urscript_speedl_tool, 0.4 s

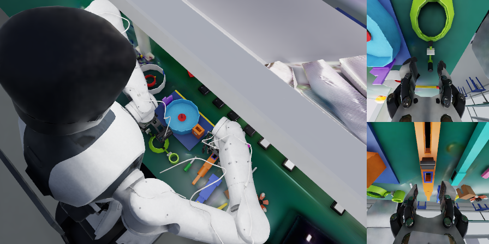R 139 1076 237, -8 99 -12, 78 -1 -63, 56. L -160 1059 374, -4 100 4, -74 0 -68, 48. Camera 1131, 0 94 35, 100 0 0

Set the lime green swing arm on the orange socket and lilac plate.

speedl(in_tool([0.000, 0.000, 0.000, 0.00, 0.00, 0.00]), a=5) # right
rq_move(137) # right
speedl(in_tool([0.005, 0.008, 0.024, -0.02, -0.03, 0.00]), a=5) # left
rq_move(154) # left
